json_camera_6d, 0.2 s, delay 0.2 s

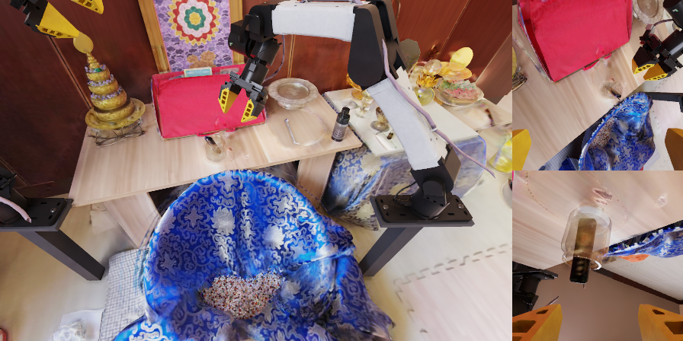R -53 -147 643, -45 86 22, 84 50 -23, 50. L -328 -288 472, 53 27 80, 85 -17 -50, 90. Camera 500, 1 -67 -75
{"right": {"position": [-0.053, -0.147, 0.643], "rotation": [0.305, -0.083, 0.949, 0.838, 0.496, -0.226], "gripper": 0.050}, "left": {"position": [-0.328, -0.288, 0.472], "rotation": [0.000, -0.946, 0.324, 0.847, -0.173, -0.504], "gripper": 0.090}}

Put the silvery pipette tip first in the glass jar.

{"right": {"position": [0.005, -0.176, 0.668], "rotation": [0.166, -0.485, 0.859, 0.942, 0.335, 0.007], "gripper": 0.046}, "left": {"position": [-0.328, -0.288, 0.472], "rotation": [0.000, -0.946, 0.324, 0.847, -0.173, -0.503], "gripper": 0.091}}
